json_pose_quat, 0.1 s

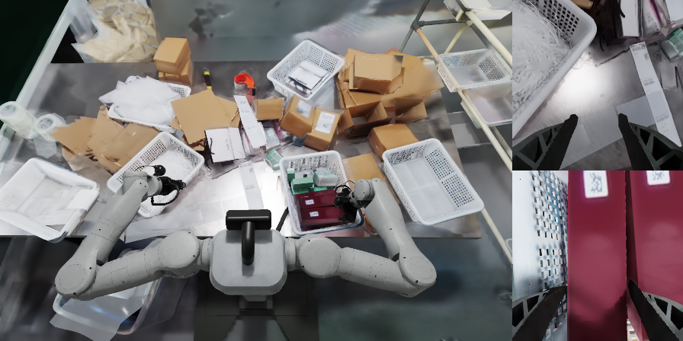R 249 -378 118, -1 24 -97, 100 4 0, 67. L 331 310 241, 39 -32 -86, -6 -94 32, 46. Camera -160 -40 1326, 46 2 -89, 0 -100 -2
{"right": {"position": [0.249, -0.378, 0.118], "rotation": [0.086, -0.686, -0.717, -0.086], "gripper": 0.067}, "left": {"position": [0.331, 0.310, 0.241], "rotation": [0.167, 0.965, 0.006, 0.201], "gripper": 0.046}}

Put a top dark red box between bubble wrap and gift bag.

{"right": {"position": [0.246, -0.349, 0.110], "rotation": [0.089, -0.684, -0.720, -0.082], "gripper": 0.065}}
